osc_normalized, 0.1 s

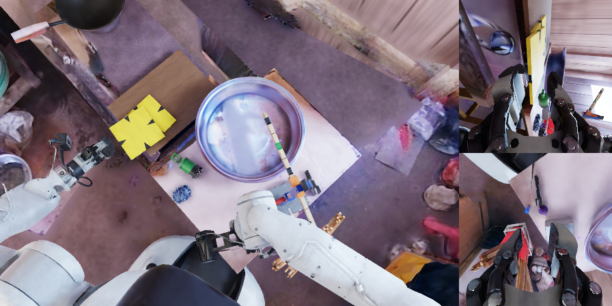R 260 -24 217, -16 4 -99, 71 70 -9, 36. L 293 488 31, 95 -21 -22, 21 -8 97, 29. Camera 236 -1 1176, 19 12 -97, 51 -86 0

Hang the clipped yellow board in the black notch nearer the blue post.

[-0.003, 0.018, -0.069, -0.017, -0.037, 0.050, 0.39, 0.023, 0.014, -0.031, -0.022, -0.055, 0.003, 0.54]
